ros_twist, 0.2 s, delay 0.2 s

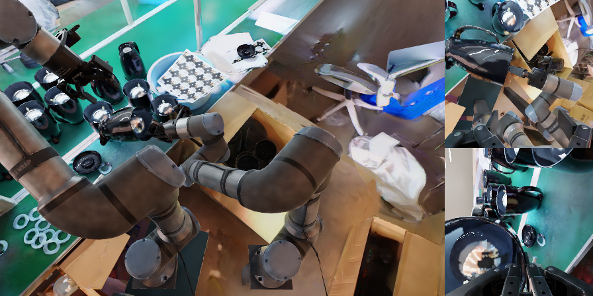R 447 267 260, 16 87 -47, -9 -47 -88, 6. L 404 318 527, 0 -49 -87, 21 -85 48, 88. Camera -100 -11 1082, 51 -2 -86, 1 -100 2

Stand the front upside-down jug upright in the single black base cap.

right_twist: {linear: {x: 0.007, y: -0.025, z: 0.010}, angular: {x: 0.52, y: -0.06, z: 0.02}}
right_gripper: {position: 0.000}
left_twist: {linear: {x: 0.074, y: 0.100, z: -0.162}, angular: {x: -0.82, y: 0.24, z: 0.05}}
left_gripper: {position: 0.088}
